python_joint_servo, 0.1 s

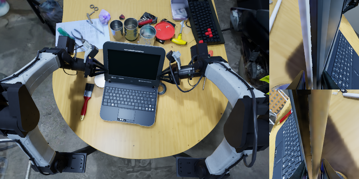R joints 6 122 85 -44 -63 -38, 396 -120 107, -2 89 -45, 75 -29 -60, 19. L joints -3 126 89 -45 64 41, 421 139 105, 2 -90 -43, -76 -29 58, 21. Camera 156 -11 723, 27 1 -96, 4 -100 0
right.servo_j([0.100, 2.123, 1.479, -0.774, -1.093, -0.663])
right.gripper.move(0.019)
left.servo_j([-0.049, 2.191, 1.560, -0.793, 1.124, 0.718])
left.gripper.move(0.021)

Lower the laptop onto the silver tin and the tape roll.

right.servo_j([0.099, 2.146, 1.463, -0.729, -1.110, -0.668])
right.gripper.move(0.006)
left.servo_j([-0.049, 2.205, 1.547, -0.774, 1.126, 0.740])
left.gripper.move(0.010)
